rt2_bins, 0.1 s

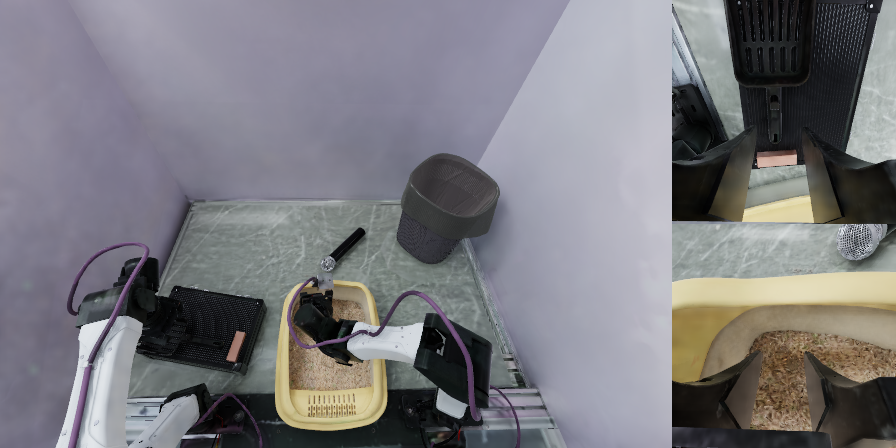R 272 46 70, 84 26 -47, 19 -96 -20, 44. L 173 380 186, 16 38 -91, 98 -17 10, 45. Camera -50 -2 858, 63 -4 -78, -3 -100 3

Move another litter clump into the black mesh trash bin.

0 128 128 126 127 128 129 130 128 128 128 128 128 128 123
